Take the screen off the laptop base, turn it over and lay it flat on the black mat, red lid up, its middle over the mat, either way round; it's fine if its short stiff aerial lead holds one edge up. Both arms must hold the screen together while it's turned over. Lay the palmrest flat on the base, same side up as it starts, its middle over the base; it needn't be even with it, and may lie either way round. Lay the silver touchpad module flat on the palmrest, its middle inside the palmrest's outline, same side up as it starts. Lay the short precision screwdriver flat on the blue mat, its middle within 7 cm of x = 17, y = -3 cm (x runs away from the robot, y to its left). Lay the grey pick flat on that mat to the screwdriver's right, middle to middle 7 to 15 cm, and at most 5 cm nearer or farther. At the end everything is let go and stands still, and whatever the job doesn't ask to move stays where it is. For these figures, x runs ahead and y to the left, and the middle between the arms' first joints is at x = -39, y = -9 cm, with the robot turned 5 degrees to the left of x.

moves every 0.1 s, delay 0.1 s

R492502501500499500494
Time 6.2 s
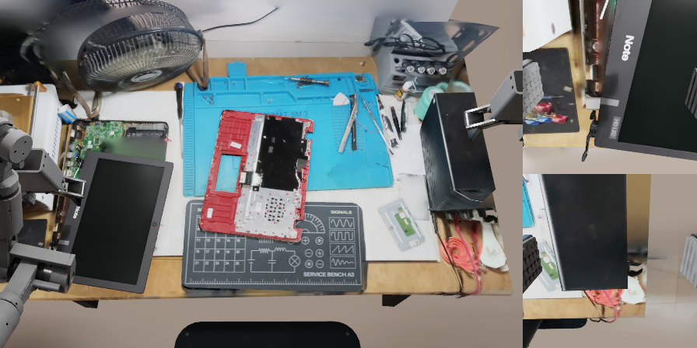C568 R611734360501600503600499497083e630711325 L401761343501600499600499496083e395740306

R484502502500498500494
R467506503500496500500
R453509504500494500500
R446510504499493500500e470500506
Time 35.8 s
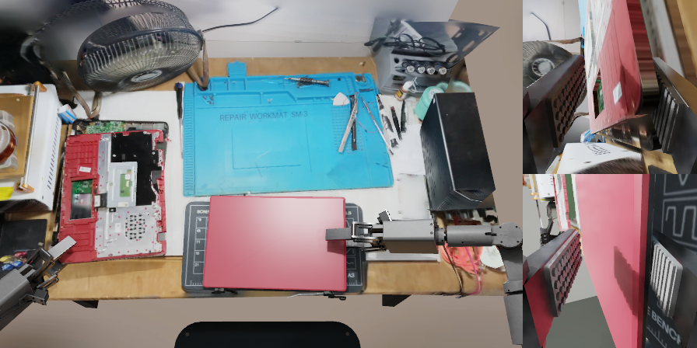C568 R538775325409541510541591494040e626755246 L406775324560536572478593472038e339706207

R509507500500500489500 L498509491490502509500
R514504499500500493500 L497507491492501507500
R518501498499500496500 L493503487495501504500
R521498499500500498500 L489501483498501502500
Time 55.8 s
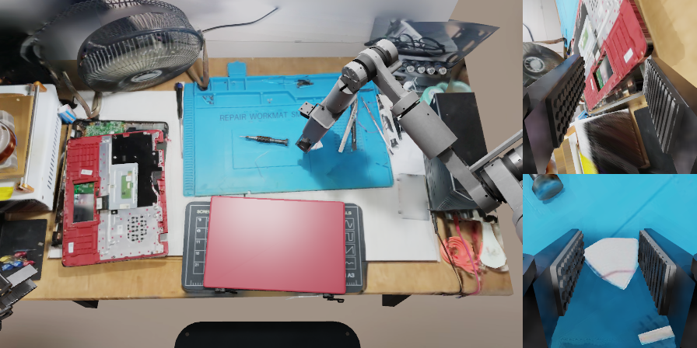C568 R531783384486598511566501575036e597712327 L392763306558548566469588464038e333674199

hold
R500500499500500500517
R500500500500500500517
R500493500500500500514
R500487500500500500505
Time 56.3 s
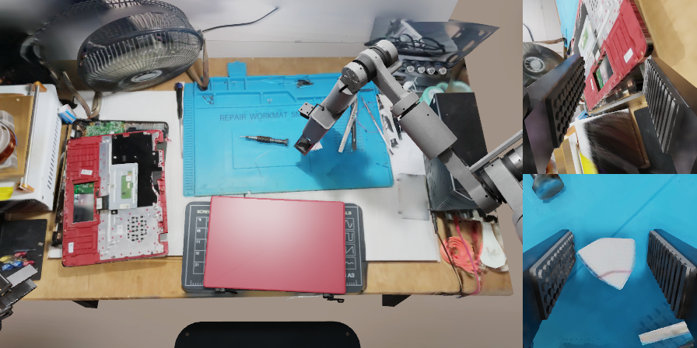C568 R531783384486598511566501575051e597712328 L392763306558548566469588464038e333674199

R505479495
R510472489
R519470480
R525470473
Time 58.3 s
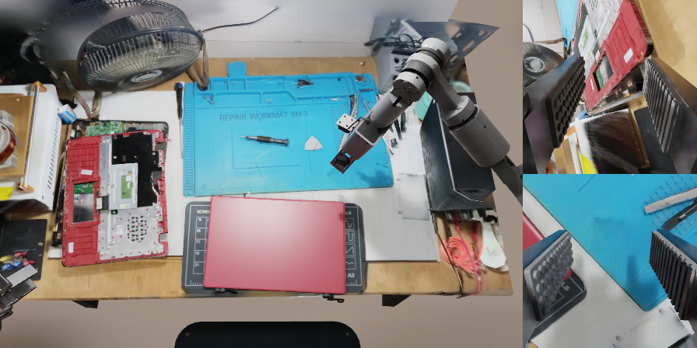C568 R547760364487599511565500576051e615712327 L392763306558548566469588464038e333674199

hold
hold
hold
hold
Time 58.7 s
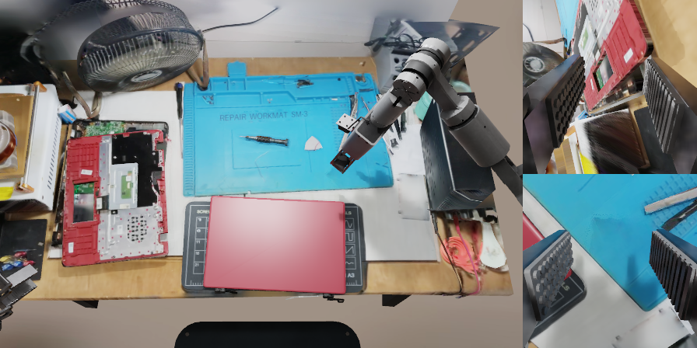C568 R547760364487599511565500576051e615712327 L392763306558548566469588464038e333674199

done
